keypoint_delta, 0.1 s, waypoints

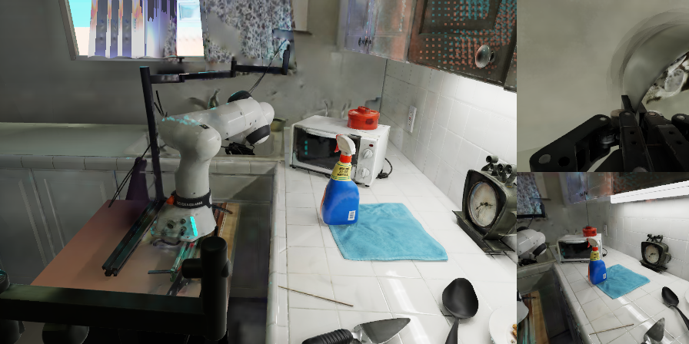R -152 683 1778, -33 88 32, -94 -33 -7, 6. Camera 741, 0 39 92, 100 0 0

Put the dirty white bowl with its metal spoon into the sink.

R499499499530511503472491499
